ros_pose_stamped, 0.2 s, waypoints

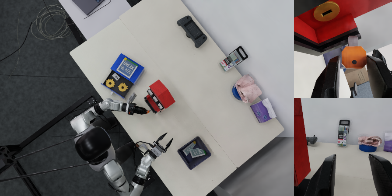R 314 -176 201, 97 20 15, 20 -98 1, 34. L 299 7 148, 65 -75 9, -34 -19 92, 27. Camera 229 -99 1504, 9 12 -99, 80 -60 0
right_pose: {position: {x: 0.3141, y: -0.1759, z: 0.2009}, orientation: {x: -0.649, y: -0.069, z: -0.754, w: 0.073}}
right_gripper: {position: 0.0344}
left_pose: {position: {x: 0.2988, y: 0.0074, z: 0.1477}, orientation: {x: 0.667, y: 0.110, z: 0.387, w: 0.628}}
left_gripper: {position: 0.0270}

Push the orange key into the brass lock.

right_pose: {position: {x: 0.3142, y: -0.1757, z: 0.2015}, orientation: {x: -0.648, y: -0.070, z: -0.755, w: 0.073}}
right_gripper: {position: 0.0334}
left_pose: {position: {x: 0.3143, y: 0.0061, z: 0.1416}, orientation: {x: 0.656, y: 0.220, z: 0.326, w: 0.644}}
left_gripper: {position: 0.0144}
